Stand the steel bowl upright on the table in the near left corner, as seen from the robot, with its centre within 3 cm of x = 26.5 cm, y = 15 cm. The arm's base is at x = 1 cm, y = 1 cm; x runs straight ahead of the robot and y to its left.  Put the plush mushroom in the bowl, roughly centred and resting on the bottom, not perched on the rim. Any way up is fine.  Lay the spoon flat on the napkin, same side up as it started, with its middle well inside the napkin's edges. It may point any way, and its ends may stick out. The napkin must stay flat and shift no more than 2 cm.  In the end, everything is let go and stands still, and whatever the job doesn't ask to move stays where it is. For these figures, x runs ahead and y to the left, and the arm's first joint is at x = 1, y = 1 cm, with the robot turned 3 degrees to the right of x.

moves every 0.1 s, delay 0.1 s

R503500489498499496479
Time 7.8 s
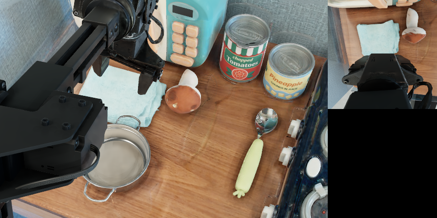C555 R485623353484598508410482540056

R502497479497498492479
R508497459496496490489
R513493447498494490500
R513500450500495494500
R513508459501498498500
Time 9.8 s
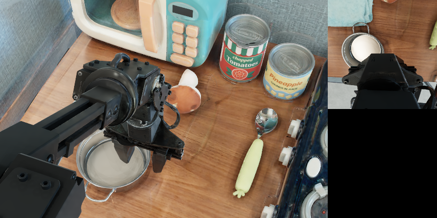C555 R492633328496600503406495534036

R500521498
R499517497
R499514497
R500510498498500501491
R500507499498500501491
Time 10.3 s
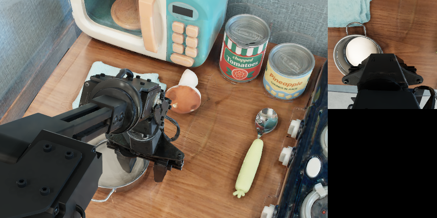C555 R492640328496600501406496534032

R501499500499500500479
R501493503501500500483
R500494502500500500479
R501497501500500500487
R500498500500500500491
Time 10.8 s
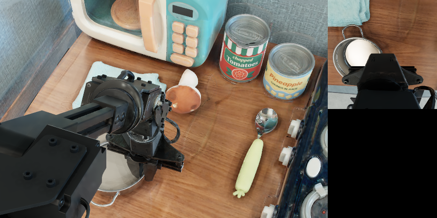C555 R492641328496600501406496534009

R500498500500500500491
R500499500499500500491
hold
hold
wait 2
R495490502500498500491
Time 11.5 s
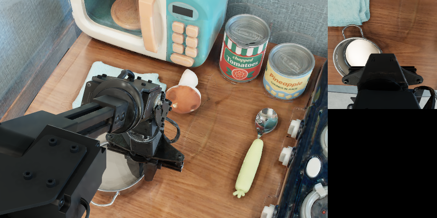C555 R492641328495600500406496534009

R489482504500495500491
R471483513501479500491
R455485522503465500491
R451498521502465500491
R455507518501470499491
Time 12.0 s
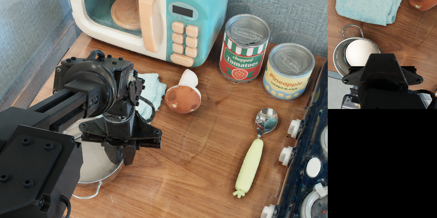C555 R480635332495600499400495500009

R470513511500481499491
R481515507500490500491
R490515501500495500491
R496514498499498500491
R498509497
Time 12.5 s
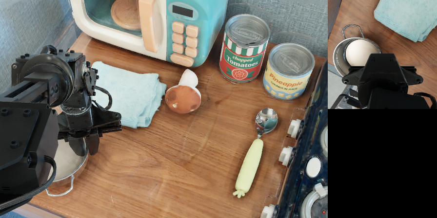C555 R472639335496600499401495484009

R498506498
R498504500500499500523
R499503500501499500523
R499503500501499500517
R498503500
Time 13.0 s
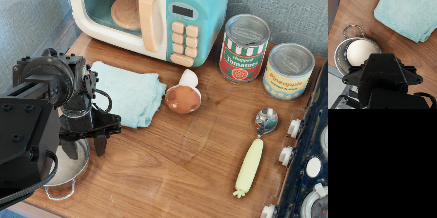C555 R472640335496600499401495484029

R499502499
R499502499
hold
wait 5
R500486501
R499473503501500500500
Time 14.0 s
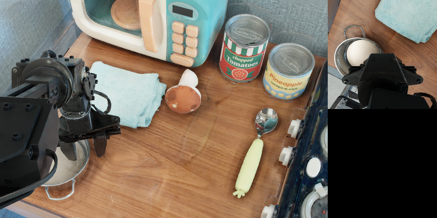C555 R471641334496600499402495483030

R512465512503503500519
R525461521505507500519
R543473532506517500510
R556487538507525500500
R563494540508528500500
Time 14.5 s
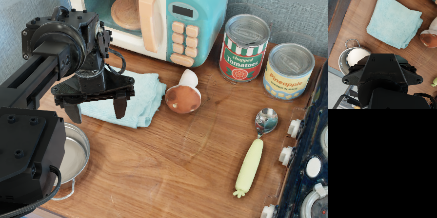C555 R479628344496600506400497491048

R562504536505529501500
R555506530504524500500
R548506525502518500500
R535507517500512500500
R525508511500508500500
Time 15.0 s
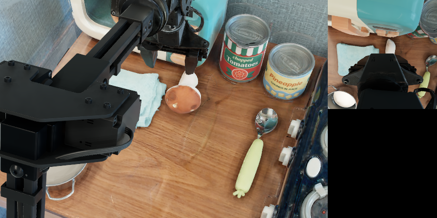C555 R502628363501598518403497525048

R514505503499506501500
R507502498499504501500
R504499497
R504498498
R504498498
R504498497
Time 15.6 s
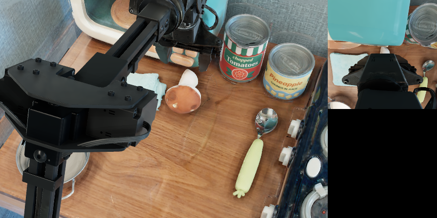C555 R506630366502598518404496529048

R503498498
R502498499
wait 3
R501509499
R501518497
R501524497
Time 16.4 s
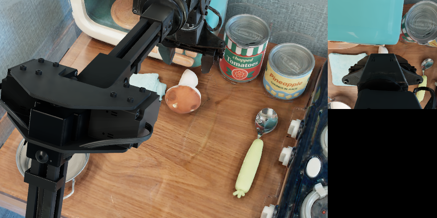C555 R507630365502598517405496531048

R500528498499498500500
R499524499
R498519500500500501500
R498515500
R498514501
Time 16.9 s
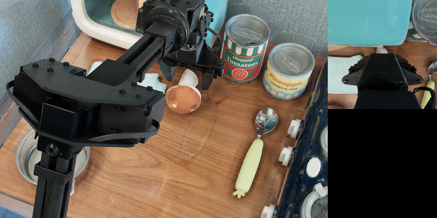C555 R507640364502599517405496532048

R499511500500499500493
R499509500500499500493
R499500501501499500480
R499493503502500500483
R499494503502500500464
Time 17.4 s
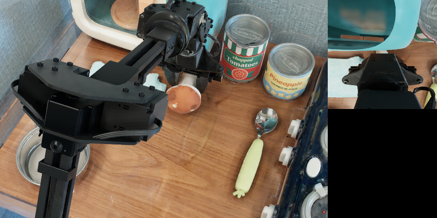C555 R507642364502599516405496532031

R499498502501499500472
R499500501501499500485
R499500501501500500484
R499500501501500500484
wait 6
R499491500
R500481499500501500490
R484475490
R469470482499499499490
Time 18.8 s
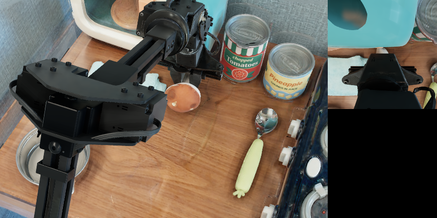C555 R507639364501599516406496533016

R455473476
R446480476502497499490
R440488473502496499490
R442492472501496498490
R443493471501496498490
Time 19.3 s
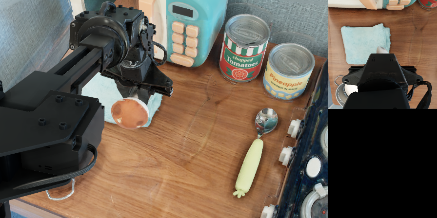C555 R487632350500599515407495536016

R444494472502496498490
R451496477502496499490
R458497480501495499490
R470499486501496499490
R479501491501496499490
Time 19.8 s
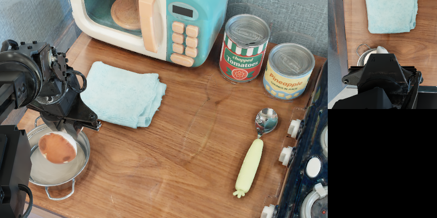C555 R465632337501599515406496535016

R489500496501497499490
R495499498
R499498500
hold
hold
R500510501
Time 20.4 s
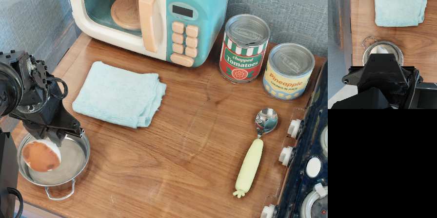C555 R461632335501599515406496533016

R499521502500500499490
R499525500
R500525497497499499490
R500520496497499499490
R500515498
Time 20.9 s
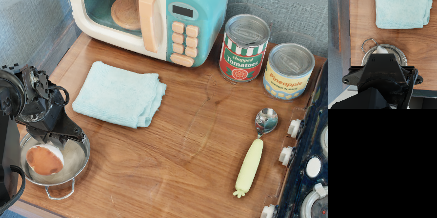C555 R461638337501598518406495533016

R500510498498500500526
R500506498498500500526
R500504499499500500520
R500504498
R500503499
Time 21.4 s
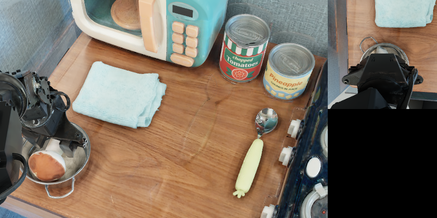C555 R461640337501598518406495533040

R500504498
R500503499
hold
hold
hold
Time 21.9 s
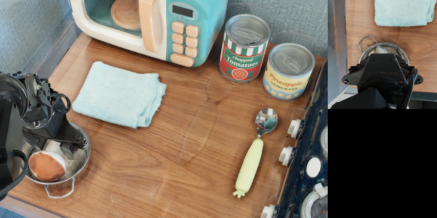C555 R461641336501599517406496533040

hold
R499487501
R499475503501500500500
R510469500
R521465500502501500500
R542472496499503499500
R560481493497504498500
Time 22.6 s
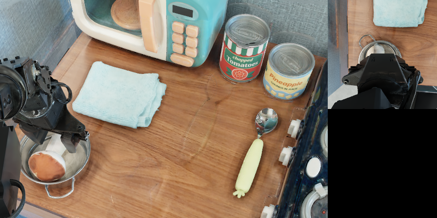C555 R464633335502599514404498530040

R571491489494506497500
R574497487492508497500
R575498486492508496500
R574498485492508496500
R572501483491507497500
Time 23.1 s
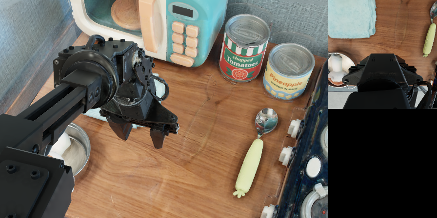C555 R497629333509599505406507534040

R570503483492507498500
R561507484494506499500
R552511485495505499500
R534514488496503500500
R520516493
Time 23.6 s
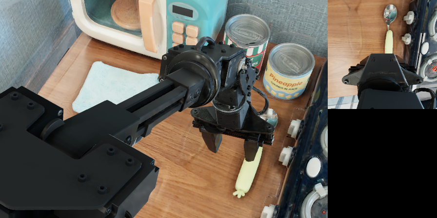C555 R521632330512599497409512539040

R510510496
R506503497
R504499499
R504497500
R504498499
R504498499
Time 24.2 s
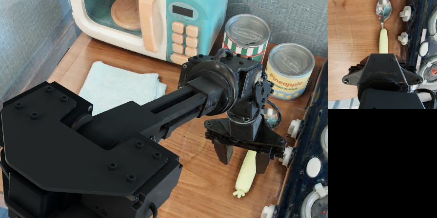C555 R524636329511599494409512540040

R503498500
R502499500
hold
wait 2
R500508498
R499518497499501500500
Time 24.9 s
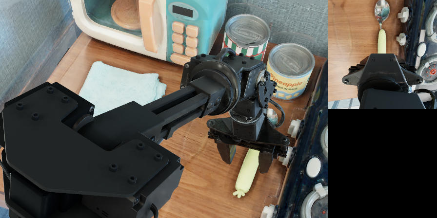C555 R525635329512599495409513539040

R498521496
R497522496
R498518497
R498514497
R498510497
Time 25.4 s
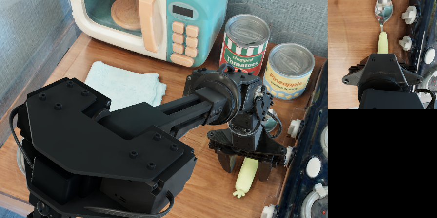C555 R525643329513599495408513538040

R498507498
R497501498499501500478
R497496497499500500478
R497496498499500501468
R498498498500500501479
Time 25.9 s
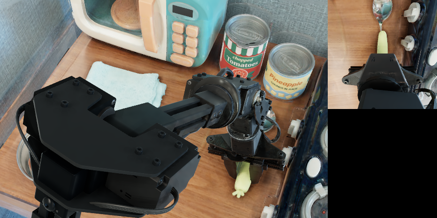C555 R525644329513599494408514538020

R498500498500501501480
R497500498499501501480
R497501498499501501480
R498501498
R498500499
R498501499
hold
R499501499
hold
R497491503501500500490
R494480508502499500490
R478478515501496500490
R464477523502494499490
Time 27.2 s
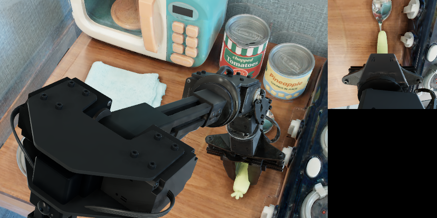C555 R524642328511599492409513538020

R450484532502489499490
R441490537501485500490
R438495538501483500490
R437498539502482500490
R442500536502484500490
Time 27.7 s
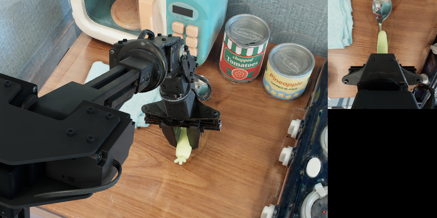C555 R502637339513599494403514522020

R446502532501487500490
R456505525500491501490
R466509518500493501490
R478510513501496500490
R487510510502497499490
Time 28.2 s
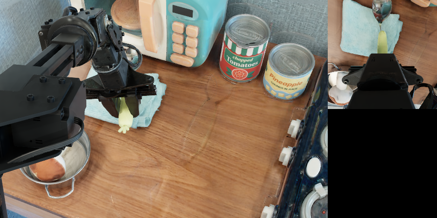C555 R483638349514599498401514506020

R493510506501498499490
R495511503
R496507503501499500517
R497503504501499500517
R497501504501499500513
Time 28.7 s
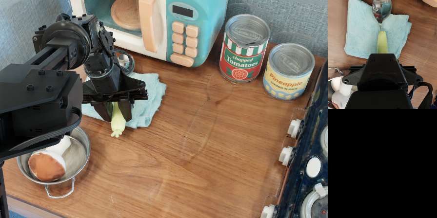C555 R481641350513599497401514506027

R497501504
R497501504
R496501504
R497501503
R499500502
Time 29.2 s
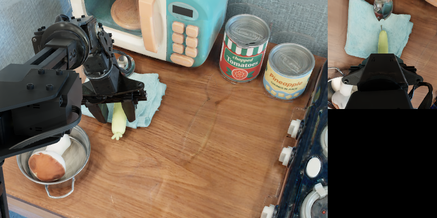C555 R480642350513599497401514505035

hold
hold
hold
hold
R499486501
R498472502501500500500
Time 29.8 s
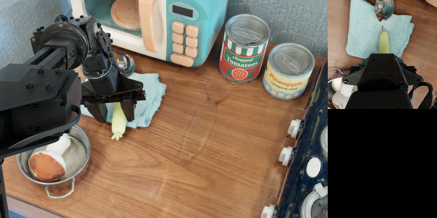C555 R480642351513599498401514505035

R498459497
R498450492
R498459487501499501520
R497473484501499501520
R498487488499499501511
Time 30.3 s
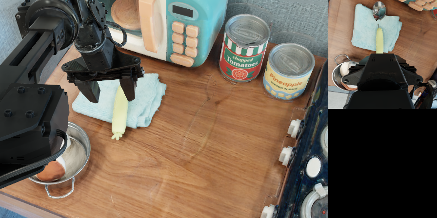C555 R480627349514599499401514506048

R499494492
R499497495
R499497496
R499497496
R499498496
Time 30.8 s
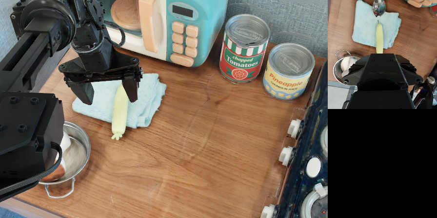C555 R480625347514599498401514505054

R499498497
R500499499
hold
hold
hold
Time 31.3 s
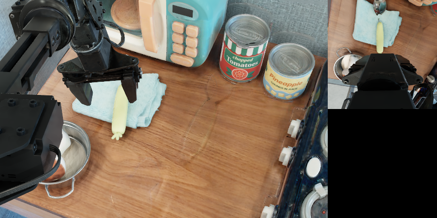C555 R479624346513599497401513505054

hold
hold
hold
hold
hold
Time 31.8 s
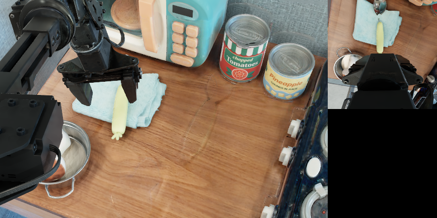C555 R479624346513599497401513505054

hold
hold
hold
hold
hold
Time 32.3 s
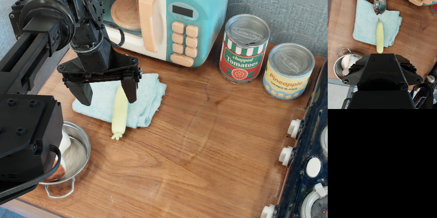C555 R479624346513599497401513505054

done
